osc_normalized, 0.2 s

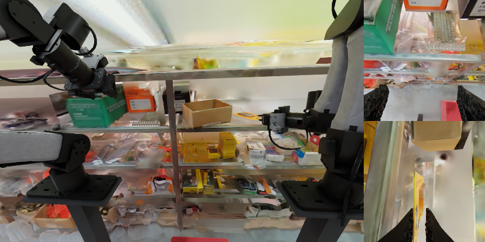R 335 -286 381, 77 61 -18, 20 4 98, 15. L 189 300 519, 74 3 -67, 4 -100 0, 78. Camera -245 1 598, 93 9 -37, 8 -100 -4

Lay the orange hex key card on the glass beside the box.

[-0.003, -0.003, -0.060, 0.001, -0.002, 0.004, 0.64, 0.000, 0.000, 0.000, 0.000, 0.000, 0.000, -0.68]
